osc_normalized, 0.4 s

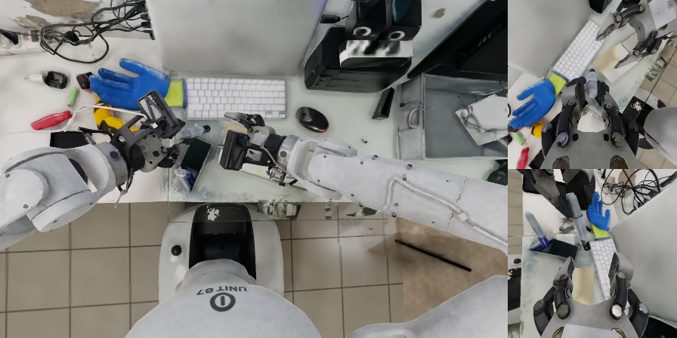R 411 -6 155, 37 80 -47, 92 -24 31, 67. L 393 84 181, 43 -64 -63, -82 -57 2, 20. Camera 298 2 733, 4 -12 -99, -1 -99 12

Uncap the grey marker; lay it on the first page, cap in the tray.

[0.047, 0.193, -0.022, 0.038, -0.155, 0.183, -0.13, 0.053, 0.006, 0.028, -0.158, -0.136, -0.133, 1.00]
